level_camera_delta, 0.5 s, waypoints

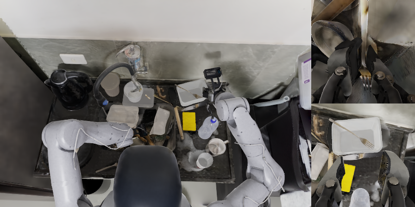R 254 902 492, -13 67 73, 98 -2 20, 49. L -159 1222 327, -4 98 17, 32 18 -93, 6. Camera 1173, 0 91 42, 100 0 0

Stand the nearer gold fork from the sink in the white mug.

R548506497485492495482 L570370498500511455494
